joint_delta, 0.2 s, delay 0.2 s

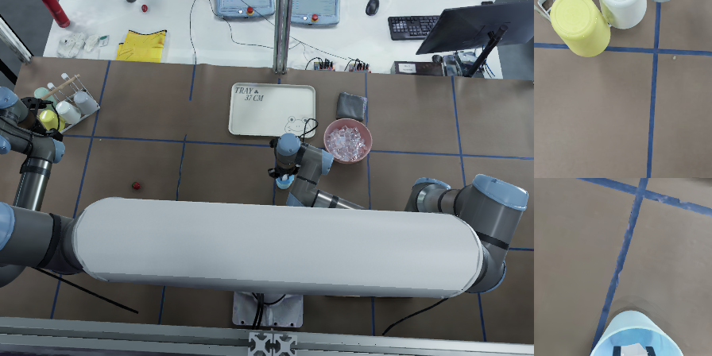R joints 29 -44 86 -91 109 53, 435 -42 71, 0 0 -100, 27 -96 0, 24. L joints -91 -86 -95 -86 -136 0, 457 840 230, -4 1 -100, 6 -100 -1, 88. Camera -173 14 1633, 36 1 -93, 4 -100 1

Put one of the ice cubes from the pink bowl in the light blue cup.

R497496485520498503515
